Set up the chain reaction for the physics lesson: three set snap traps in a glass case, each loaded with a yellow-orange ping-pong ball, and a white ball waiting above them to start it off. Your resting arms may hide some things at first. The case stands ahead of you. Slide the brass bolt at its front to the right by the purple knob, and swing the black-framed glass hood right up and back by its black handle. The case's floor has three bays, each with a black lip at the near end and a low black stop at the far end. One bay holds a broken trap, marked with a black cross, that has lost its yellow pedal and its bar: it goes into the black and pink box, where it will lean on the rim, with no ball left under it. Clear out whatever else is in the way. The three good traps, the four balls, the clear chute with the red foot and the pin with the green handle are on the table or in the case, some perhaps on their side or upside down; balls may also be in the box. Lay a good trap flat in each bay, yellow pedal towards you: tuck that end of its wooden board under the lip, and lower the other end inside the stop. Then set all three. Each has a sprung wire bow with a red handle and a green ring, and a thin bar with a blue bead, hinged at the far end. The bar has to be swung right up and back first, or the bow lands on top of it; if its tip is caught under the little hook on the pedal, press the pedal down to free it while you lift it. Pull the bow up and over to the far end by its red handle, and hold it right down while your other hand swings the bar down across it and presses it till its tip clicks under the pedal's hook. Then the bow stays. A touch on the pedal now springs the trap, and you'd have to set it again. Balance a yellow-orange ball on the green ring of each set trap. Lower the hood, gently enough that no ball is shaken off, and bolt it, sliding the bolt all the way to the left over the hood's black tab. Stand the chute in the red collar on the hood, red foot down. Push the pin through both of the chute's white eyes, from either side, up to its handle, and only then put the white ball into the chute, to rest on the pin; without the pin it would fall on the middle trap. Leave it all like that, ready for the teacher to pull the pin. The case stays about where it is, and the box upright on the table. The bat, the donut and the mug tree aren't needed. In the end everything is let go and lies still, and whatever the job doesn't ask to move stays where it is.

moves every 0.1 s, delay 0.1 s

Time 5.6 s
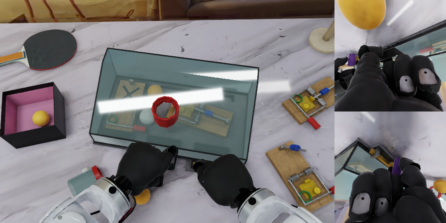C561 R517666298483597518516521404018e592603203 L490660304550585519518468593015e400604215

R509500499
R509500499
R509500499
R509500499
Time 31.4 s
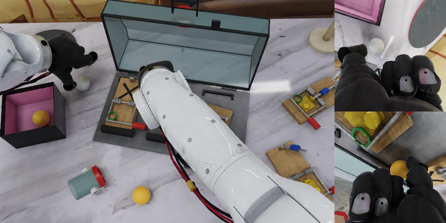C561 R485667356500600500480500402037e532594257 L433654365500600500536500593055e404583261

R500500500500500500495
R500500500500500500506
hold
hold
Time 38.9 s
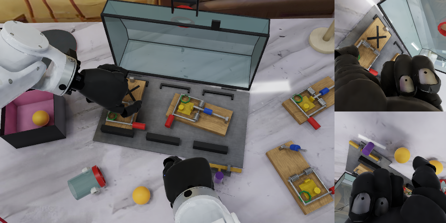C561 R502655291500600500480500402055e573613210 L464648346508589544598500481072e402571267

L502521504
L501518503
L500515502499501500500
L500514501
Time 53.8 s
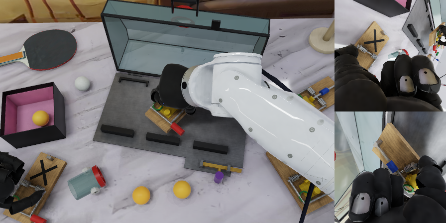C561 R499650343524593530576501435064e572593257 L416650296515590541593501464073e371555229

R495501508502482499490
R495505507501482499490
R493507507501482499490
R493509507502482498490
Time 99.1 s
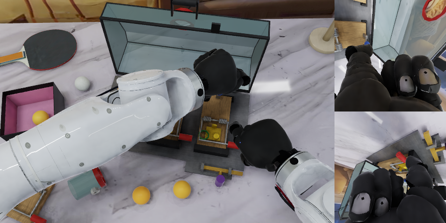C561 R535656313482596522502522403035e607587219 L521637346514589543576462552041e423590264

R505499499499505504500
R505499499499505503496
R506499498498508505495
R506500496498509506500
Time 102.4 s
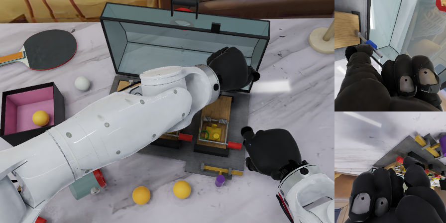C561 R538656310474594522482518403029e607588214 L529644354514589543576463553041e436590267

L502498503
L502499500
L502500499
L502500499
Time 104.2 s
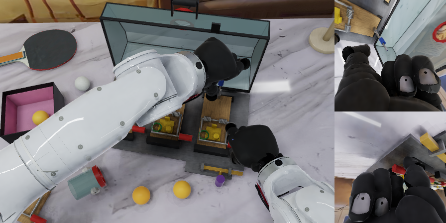C561 R532666317475594522481518403029e598597219 L521634346526595516553472580049e427594262

L495500495486490491506
L494500495486490491500
L493501495486490492506
L493501495486490492505
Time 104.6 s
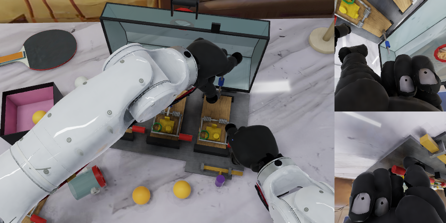C561 R532667317475594522481518403029e598597219 L518634344537593500538485591055e427596260

L494500495486489491506
L494500495486489491500
L494501495485490491505
L494501495485490491500
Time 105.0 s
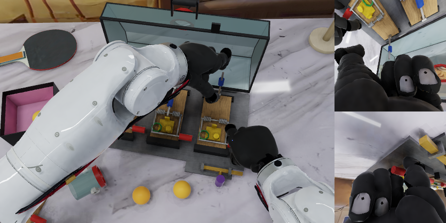C561 R532667317475594522481518403029e598597219 L516634342549587488523501597062e428598258

L493502496486489491506
L493503495486490492505
L494506494486490492506
L494509495486489491500
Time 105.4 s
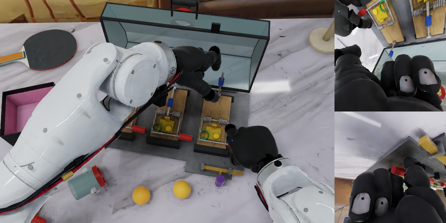C561 R532667317474594522482518403029e598597219 L513634340561576479510519598069e429600255

L495518496490493494500
L497522498494497497500
L499520498496498499500
L499516498
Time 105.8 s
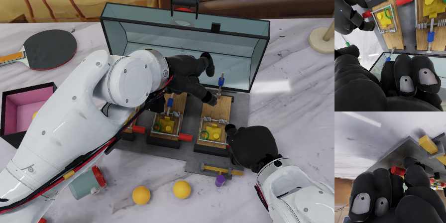C561 R532667317474594522482518403029e598597219 L512640340569569475503531595072e431602253

L499512499498499499500
L499511498
L499510499
L500509499499499499500
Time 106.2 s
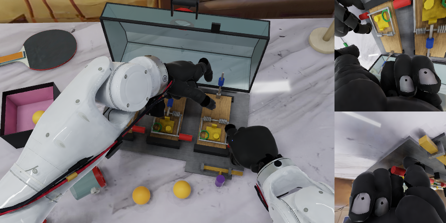C561 R532667317474594522482518403029e598598219 L512645340570567475502533594072e431603253

L500509498
R498500500500500500487 L500506498
R497500501500500500487 L500503498
R498500501500500500482 L500502499
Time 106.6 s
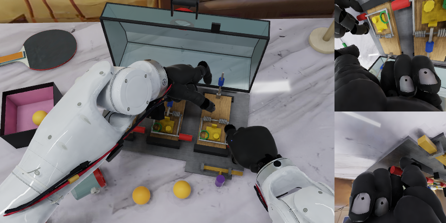C561 R531667317474594522482517403018e598598219 L512647339570567475502533594072e432603252

R500500501500500500486
R501500500500500500495
R501500501500500500495
R500500501500500500495
R500499501
R500499501
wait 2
R500489503
R499478505
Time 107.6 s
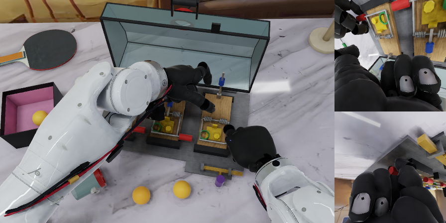C561 R531667317474594521482517403009e598598220 L512647339570567475502534594072e432603252

R500473511
R501474515
R503478519
R504481522
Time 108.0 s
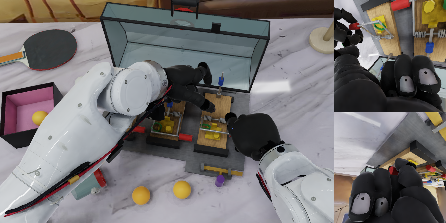C561 R531658321474594521482517403009e600595222 L512647339570567475502534594072e432603252

R504486525
R504491527
R504497527
R504501527
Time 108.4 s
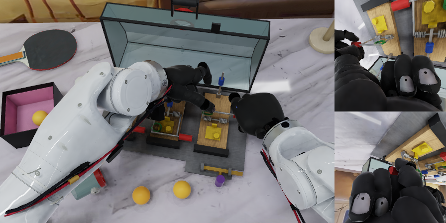C561 R533653331474594522482518403008e598595227 L512647339570567475502534594072e432603252

R504507525
R504512524
R503517521
R503520518
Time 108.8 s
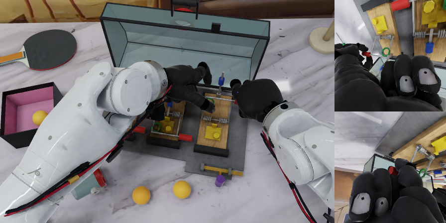C561 R535656341474594522482518403008e594597232 L512647339570567475502534594072e432603252

R502521512
R501521508
R500520504
R500518502
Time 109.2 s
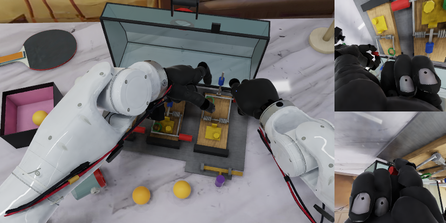C561 R536664346474594522482518403008e589599236 L512647339570567475502534594072e432603252

R500511500 L504507507505500500500
R499505499 L508514514510499500500
R499502499 L512515514507500501500
L513511514504500501500
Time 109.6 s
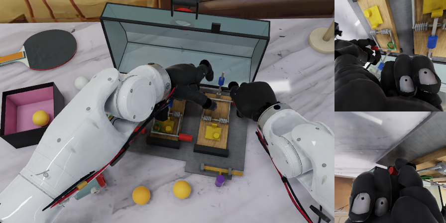C561 R536668346474594522481518403008e587600237 L514651343571568481501525597072e434603252

L517502509
L519498499
L511496487
L502495480
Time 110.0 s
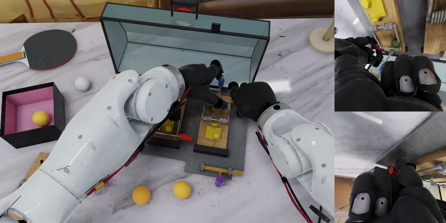C561 R536668346474594522481518403008e587600237 L520652344570569484501522597072e438603253

L496501475
L496504474
L496508476
L497509480
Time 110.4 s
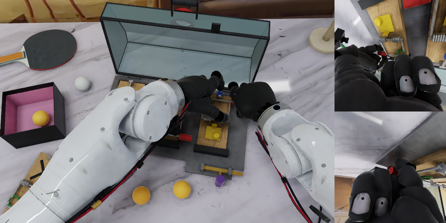C561 R536668346474594522482518403008e587600237 L519652335570569484501522598072e434607247

L497508486
L498507490
L498507492
L498507493
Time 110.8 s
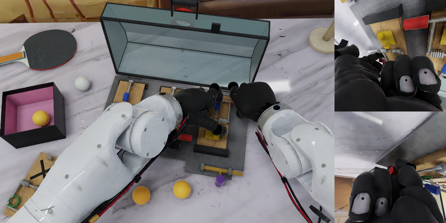C561 R536668346474594522482518403008e587600237 L518655330570569484501522597072e432609243

L498507494
L499504497
L500504497
L499505497
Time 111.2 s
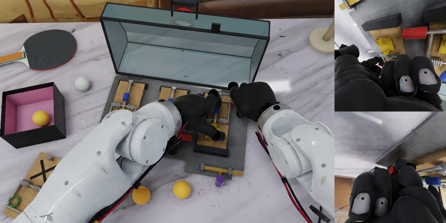C561 R536668346474594522482518403008e587600237 L518658328570569484501522597072e431609241

L499507496
L499505497
L499503498
L499503498
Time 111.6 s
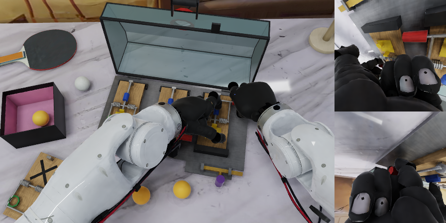C561 R536668346474594522482518403008e587600237 L518659328571569484501522598072e431610240

L499503498
L499503499
L499503499
L499502499
L499502499
L499502499
L499502499
L499502499
L499502499
L499502499
L499502499
L496491499
L494479500
L492471505504503502500
L492467511509506503500
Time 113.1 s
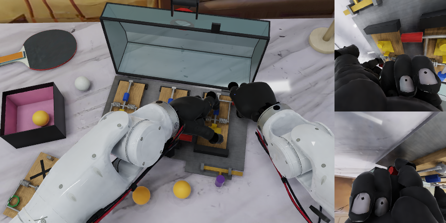C561 R536668346474594522482518403008e587600237 L516655326569570482502523597072e429609241

L491471514513508506494
L492475514514510507494
R500497500 L492480514514511508494
R500495500 L491483516515510508500
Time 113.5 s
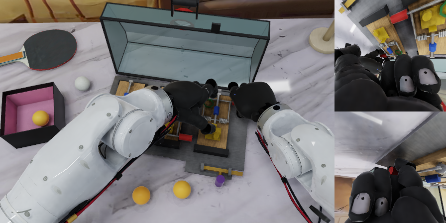C561 R536668346474594522482517403008e587600237 L512647331560579486513507599067e423606244

R500495501500500500524 L491487516515510508495
R501496502500501500524 L491490515515510508500
R504485502501501500513 L490493516515510508495
R509475502 L489495515514510508500
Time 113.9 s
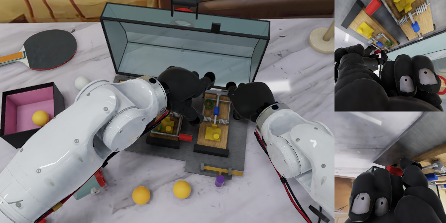C561 R535667345474594521482516403023e588600236 L508644336549587496528489595059e419602248

R500472496501499498506 L489495515514510508495
R487474489500497497506 L490495516514510508500
R489484492500498498500 L494495511508506504500
R487492491501498497508 L495495509507505503500
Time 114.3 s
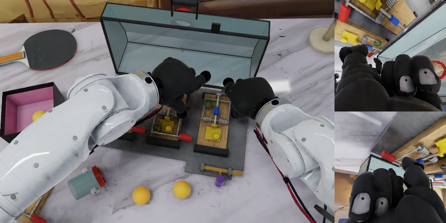C561 R531658342475595519485516402028e591598235 L504644341539592506543476587052e416599252

R482496486500498496508 L495495510509506504500
R474496483500496497500 L493496511509506505500
R473496483500496497507 L494496511509507505493
R473498483500497496507 L494496511510507505493
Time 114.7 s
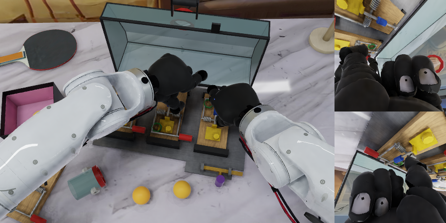C561 R522657336479596518491516402036e591598235 L501644344534593514552470580050e414597253

R473497483500497497500 L493496511510507505500
R473497483500496497507 L494498510509507505500
R473498484500496496507 L494499511510507506500
R473498484500497497500 L494499510510507505500
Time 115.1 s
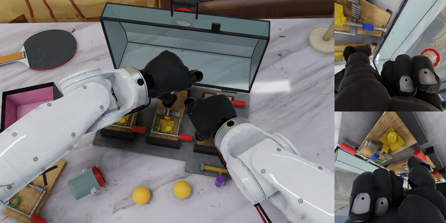C561 R510657327484597515498515401044e588600235 L499645348528593524562464569045e413594256

R476496487500497497500 L495501509508506504500
R480497489500497497500 L495502508507505504500
R483496492501498498500 L497501507506504503500
R488497494501499498500 L499499506505504502500
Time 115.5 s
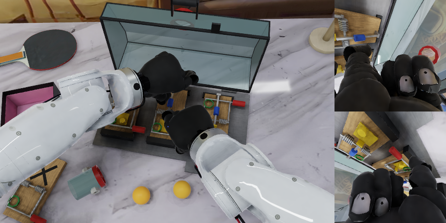C561 R500657321487598513504514401045e584602237 L496647351524592532570461560045e413592257

R491497497500499498500 L499499506505503502500
R495497500 L501497505504502501500
R499497503 L501499504504503501500
R503498504 L500499505505504502500
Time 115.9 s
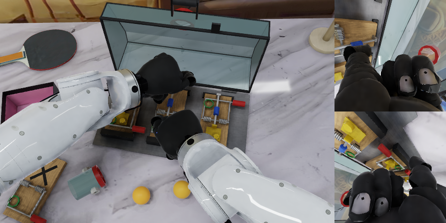C561 R495657318488599512506513401045e582602238 L495648352522591536574460555045e413592258

R504498505 L499501506505504502500
R504498505 L500500506505504502500
R504498505 L499501506505503502500
R504498505 L500499505505503502500
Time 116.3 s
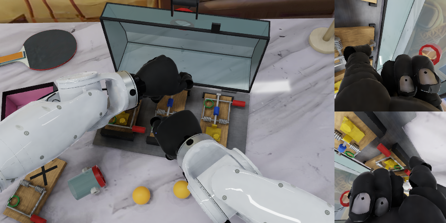C561 R495657318488599512506513401045e581603238 L493650354520589541578460548045e413591259

R504498504 L502497503503502501500
R503499503 L503495503
R502500502 L503495502
L503495502
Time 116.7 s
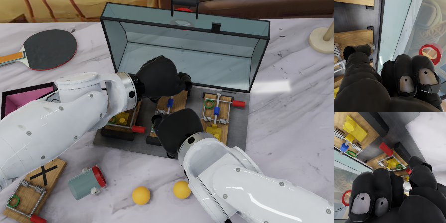C561 R496656319489599513505514401045e582602238 L493651355519588543580460545045e414591260

L503495502
L503495502
L502496501
L502497501
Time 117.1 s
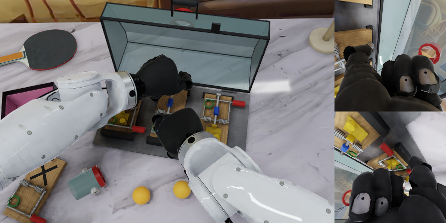C561 R496656319489599513505514401045e582602238 L493651355520588543580460545045e414591260

L501498501
hold
hold
hold
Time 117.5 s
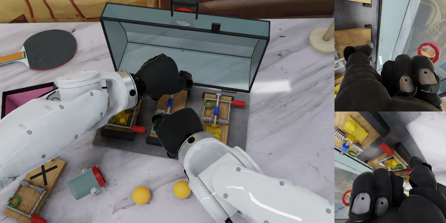C561 R496656319489599513505514401045e581602238 L494650355520588543580460545045e415591260

R500511500 L502512500
R500523501 L505525499
R499524498 L504529497
R499518496 L501524496
R498512497 L501515498
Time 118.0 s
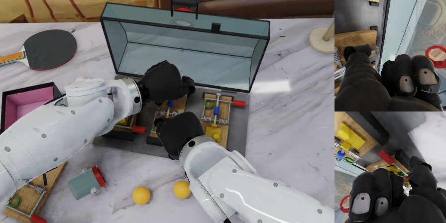C561 R496662320489598514505514401045e580604237 L495657355521587544580459544045e419592261

R498512497 L504511497
R498509496 L508507497
R499508494 L509504496
R499507493 L506500496
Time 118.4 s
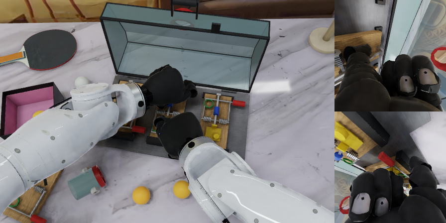C561 R496664321488598515504516401046e579604237 L497660355520588544580459545045e421593261

R499507493 L504498495
R499507493 L504496494
R499507493 L504495493
R499507493 L504493489
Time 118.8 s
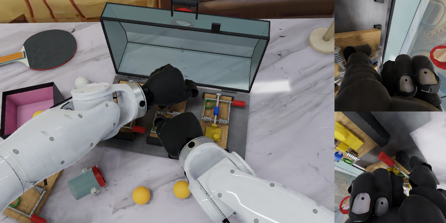C561 R496664321488598515504516401046e579604237 L497659354519588544580460545044e420593260

R499507493 L505491484
R499507493 L505485484
R499507493 L504480486
R499507493 L505476495
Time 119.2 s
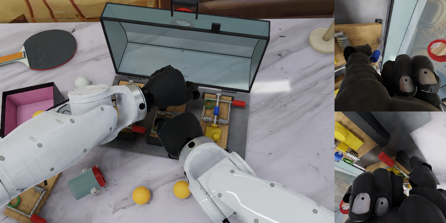C561 R496664321488598515504516401046e579604237 L498654350519588544580460545044e415593258

R499507493 L504477504
R499507493 L502480513
R499506493 L501485515
R499506493 L502490513
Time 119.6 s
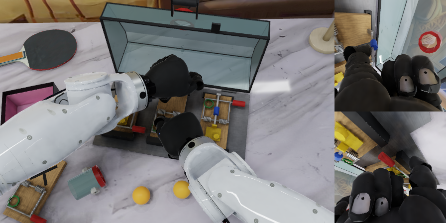C561 R496664321488598515504516401046e579604237 L499646352520588543580459545044e413591259

R499506493 L501495508
R499506493 L501497507
R499506493 L501499507
R499506493 L501498508
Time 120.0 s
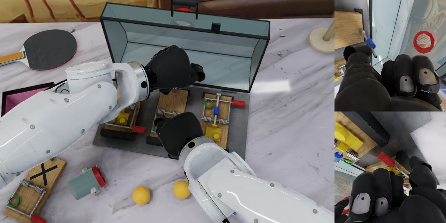C561 R496664321488598515504516401046e579604237 L500643355520588544580459545044e415590262

R499506493 L501499508
R499506493 L501499507
R499506493 L501499507
R499506493 L500499506
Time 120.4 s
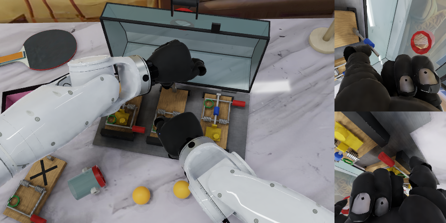C561 R496664321488598515504516401046e579604237 L501642358520588544580459545044e418589263

R499506493 L500500503
R499506493
R499506493
R499506493
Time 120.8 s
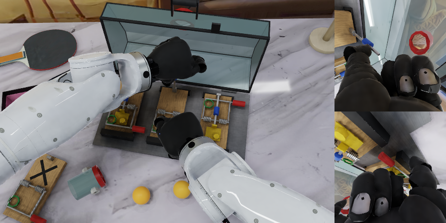C561 R496664321488598515504516401046e579604237 L501642360520588544580459545044e417588264

R499506493
R499506493
R499506493
R499506493
R499506493
R499506493
R499506493
R499506493
R499506493
R501492494498501501500 L491489486499500499500
R502478495499502502500 L483478472498499499500
R508481502502508507488 L484478479493495496500
R514487511504513512488 L492481490489492493500
R518503508503514512486 L495488496488490493500
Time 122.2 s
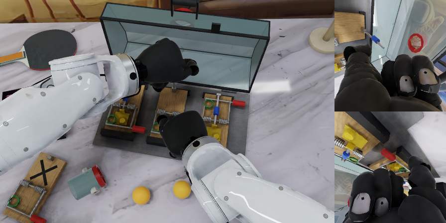C561 R498659320483597516496515401040e581604235 L496636352522590537576460552044e409588259

R517507508503513510491 L494495496487490493500
R510512505501508505500 L494500495486490493507
R503513503501503502500 L494500496487490492507
R500511503 L496499496487491492506
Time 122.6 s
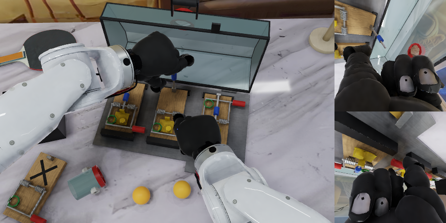C561 R503664322475595521481517403028e580607228 L493634351526594522563466570046e408590257

R500510503 L495500496486490493500
R500503503 L495498496486490493505
R500498503 L495499496487490492500
R500497503 L494499496487490492505
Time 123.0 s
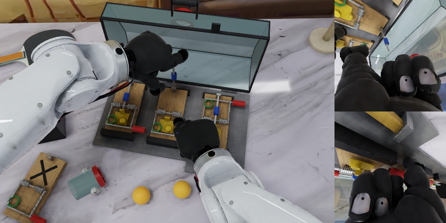C561 R503668322475594521480517403028e578608228 L491634349534594507549476584052e409592256

R500497503 L494500496486490493500
R500497503 L494499497487490493506
R500497503 L494499496487490492505
R500497502 L494500495486490493506
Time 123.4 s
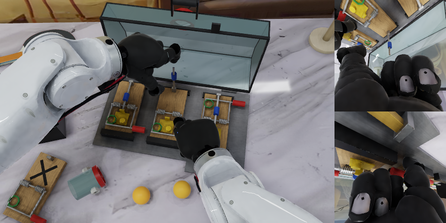C561 R503668322475594521480517403028e578608228 L489634348544590494534490593058e410593255

R500498502 L494500496486490493500
R500498501 L495499497487490492505
L493500497486489493500
L493501496486489493505
